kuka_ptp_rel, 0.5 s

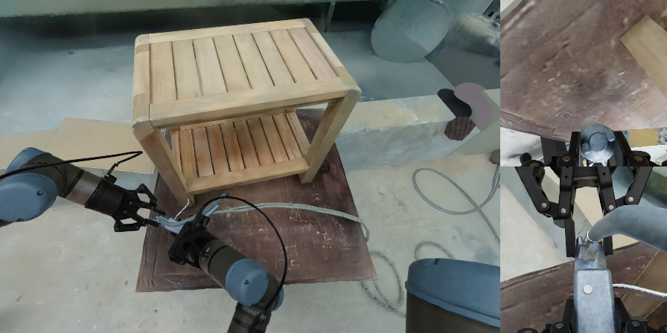R joints -26 -123 -120 28 78 -9, 470 223 104, 55 63 -54, 82 -51 24, 35. L joints -61 -108 -102 -95 60 -11, 496 280 128, -17 -67 -72, 80 -52 30, 32. Camera 278 43 753, 51 -5 -86, -7 -100 2

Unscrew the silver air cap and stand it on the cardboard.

R: GRIP(0.0)
L: PTP_REL {A1 -3.89, A2 -4.10, A3 7.22, A4 -5.93, A5 6.37, A6 -19.14}
L: GRIP(0.4)
